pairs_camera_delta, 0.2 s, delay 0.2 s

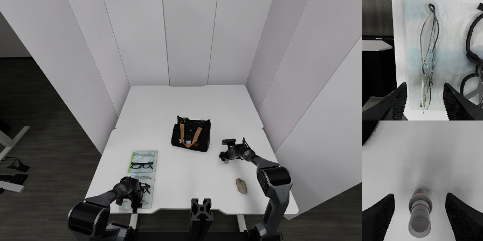R 293 229 1025, -4 38 92, 99 -10 8, 67. L -224 438 877, 2 70 71, -1 -71 70, 46. Camera 973, -2 -69 -72

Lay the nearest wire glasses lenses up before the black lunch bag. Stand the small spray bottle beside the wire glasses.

R: position x=+0 y=+0 z=+0 grip=-40 | L: position x=+0 y=+0 z=+0 rotation rx=-0.1 ry=+0.0 rz=+0.0 grip=-44
